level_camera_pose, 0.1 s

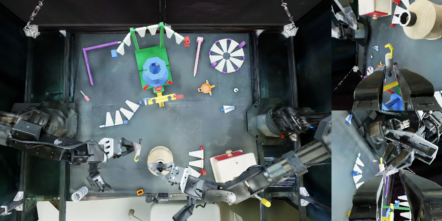R -25 570 -115, -92 31 22, -22 -90 38, 21. L -81 622 -62, 82 57 -7, -57 79 -22, 11. Camera 857, 2 100 9, 100 -2 0
R494643221408531522478410538021 L480656234582557493443579478011

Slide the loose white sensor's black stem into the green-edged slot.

R494643221408531522478410538020 L481652234584553491446581478000
